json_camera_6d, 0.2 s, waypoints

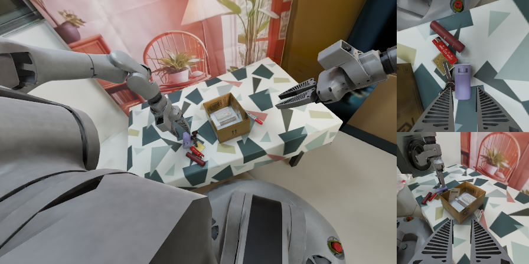R 291 -108 556, -52 19 83, 45 -77 46, 40. L -74 7 780, 36 55 75, -93 27 25, 52. Base. Head 25 54. Camera 643, -22 -59 -78
{"right": {"position": [0.291, -0.108, 0.556], "rotation": [-0.725, -0.612, -0.317, 0.448, -0.768, 0.458], "gripper": 0.040}, "left": {"position": [-0.074, 0.007, 0.780], "rotation": [0.061, 0.789, -0.612, -0.930, 0.267, 0.251], "gripper": 0.052}, "base": [0.000, 0.000, 0.000], "head": [0.436, 0.941]}

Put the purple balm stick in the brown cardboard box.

{"right": {"position": [0.291, -0.108, 0.556], "rotation": [-0.724, -0.612, -0.318, 0.448, -0.768, 0.458], "gripper": 0.042}, "left": {"position": [-0.069, 0.013, 0.785], "rotation": [0.062, 0.787, -0.614, -0.929, 0.270, 0.253], "gripper": 0.054}, "base": [0.000, 0.000, -0.001], "head": [0.436, 0.939]}
